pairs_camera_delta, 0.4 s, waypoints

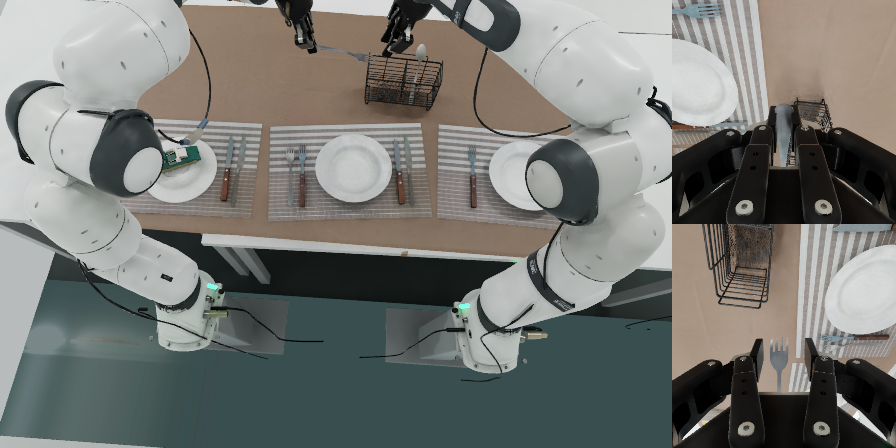R 121 -423 953, -35 33 88, 1 94 -34, 41. L -58 -425 962, 23 33 92, 0 -94 34, 14. Camera 1022, 1 -35 -94

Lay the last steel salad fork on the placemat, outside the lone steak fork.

R: position x=-1 y=+0 z=-1 rotation rx=-0.1 ry=+0.2 rz=-0.3 grip=-1 | L: position x=-5 y=+7 z=-1 rotation rx=-0.4 ry=+0.1 rz=-0.4 grip=-14
